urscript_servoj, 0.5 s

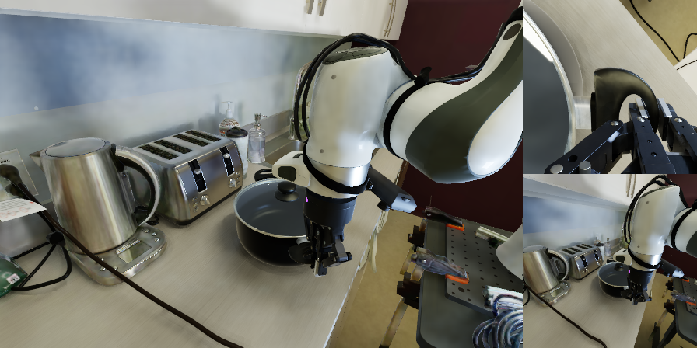R joints 18 12 19 -142 -9 153 -1, 373 296 100, 0 0 -100, -71 70 0, 13. Camera 293 627 450, 46 -76 -46, -84 -53 3
servoj([0.3213, 0.2029, 0.3269, -2.4746, -0.1610, 2.6737, -0.0130])
rq_move(218)

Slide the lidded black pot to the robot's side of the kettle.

servoj([0.4254, 0.3071, 0.3252, -2.3082, -0.2183, 2.6079, 0.1555])
rq_move(255)
